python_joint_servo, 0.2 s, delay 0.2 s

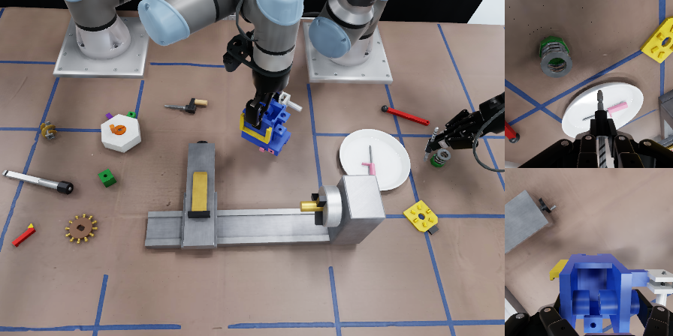R joints 130 -74 101 -118 -90 162, 361 91 141, 0 0 -100, -84 54 0, 77. L joints -38 -100 -116 -84 67 -3, 407 502 102, 2 -61 -79, 87 -37 31, 15. Camera 869 17 792, -49 6 -87, 2 100 5
right.servo_j([2.261, -1.292, 1.760, -2.053, -1.579, 2.823])
right.gripper.move(0.077)
left.servo_j([-0.668, -1.753, -2.023, -1.467, 1.161, -0.057])
left.gripper.move(0.015)

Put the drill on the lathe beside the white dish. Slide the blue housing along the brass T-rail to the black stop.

right.servo_j([2.232, -1.313, 1.779, -2.051, -1.578, 2.571])
right.gripper.move(0.037)
left.servo_j([-0.723, -1.704, -2.098, -1.364, 1.149, 0.093])
left.gripper.move(0.000)
